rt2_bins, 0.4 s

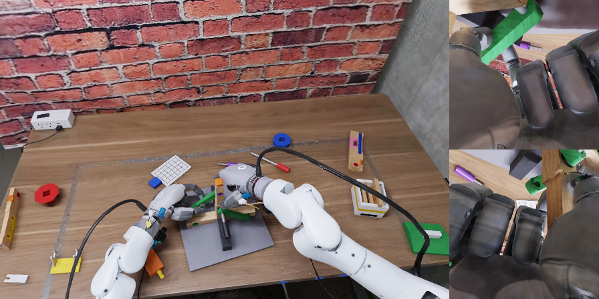R 492 8 127, 3 25 -97, -100 0 -3, 19, tips -55 -151 229, -52 -176 228, -26 -147 132, -5 -150 127, 11 -158 120. L 535 54 50, 8 -68 -73, 100 7 4, 10, tips -67 158 213, -67 176 214, -34 149 119, -14 153 120, 4 157 115. Camera 41 66 873, 64 -10 -76, -15 -99 0

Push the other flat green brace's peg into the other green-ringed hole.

0 128 128 128 128 128 128 255 128 128 128 128 128 128 128 128 128 128 128 128 128 128 128 122 128 128 128 128 128 255 128 128 128 128 128 128 128 128 128 128 128 128 128 128 128
